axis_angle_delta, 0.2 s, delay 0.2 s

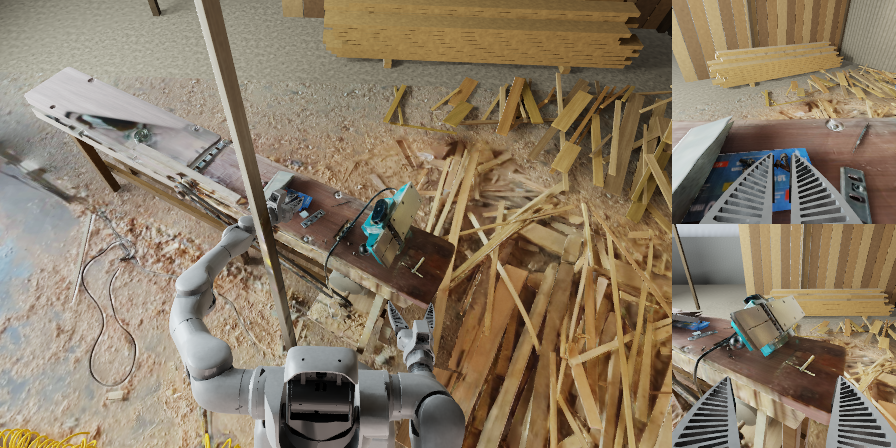R 332 -262 152, 92 -2 -39, -2 -100 0, 119. L 819 132 49, 77 -43 -48, -49 -87 -1, 18. Camera -161 -19 1346, 55 0 -83, 2 -100 2

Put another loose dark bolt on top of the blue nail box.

left position: 0.2 0.1 -0.8; rotation: -0.57 -0.65 0.50 0.7; gripper: 0.0
